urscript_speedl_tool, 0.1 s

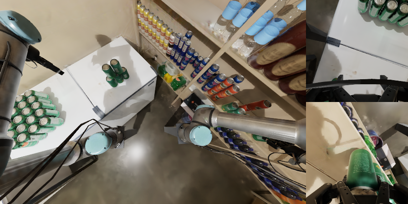R 953 719 -89, -6 82 57, -100 -1 -10, 64. L -562 463 321, 0 100 0, -87 0 50, 87. Camera 768, 3 96 27, 100 -3 0

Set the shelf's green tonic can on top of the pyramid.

speedl(in_tool([0.005, 0.008, -0.013, 0.00, 0.00, 0.00]), a=5) # right
rq_move(188) # right
speedl(in_tool([0.000, 0.000, 0.000, 0.00, 0.00, 0.00]), a=5) # left
rq_move(1) # left
